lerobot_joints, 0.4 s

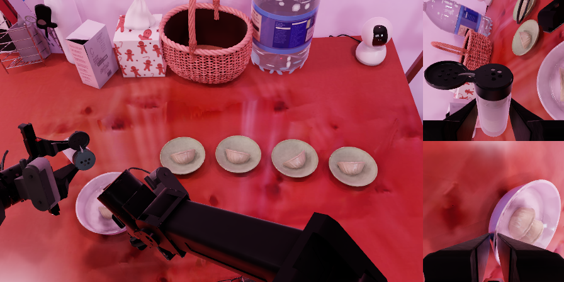R joints 56 136 104 -24 5 95, 319 179 26, 37 42 -83, 52 65 55, 10. L joints 12 88 38 23 42 89, 404 277 139, 78 -52 -35, -47 -11 -88, 38. Camera 8 -18 708, 60 6 -79, 6 -100 -3
{"right_j1.pos": 56.4, "right_j2.pos": 135.7, "right_j3.pos": 103.6, "right_j4.pos": -24.3, "right_j5.pos": 5.5, "right_j6.pos": 95.5, "right_grip.pos": 11, "left_j1.pos": 11.5, "left_j2.pos": 88.2, "left_j3.pos": 37.8, "left_j4.pos": 22.6, "left_j5.pos": 42.2, "left_j6.pos": 88.9, "left_grip.pos": 43}

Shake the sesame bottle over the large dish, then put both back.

{"right_j1.pos": 56.4, "right_j2.pos": 135.7, "right_j3.pos": 103.6, "right_j4.pos": -24.3, "right_j5.pos": 5.5, "right_j6.pos": 95.5, "right_grip.pos": 0, "left_j1.pos": 9.9, "left_j2.pos": 87.1, "left_j3.pos": 29.2, "left_j4.pos": 30.6, "left_j5.pos": 41.1, "left_j6.pos": 31.5, "left_grip.pos": 0}
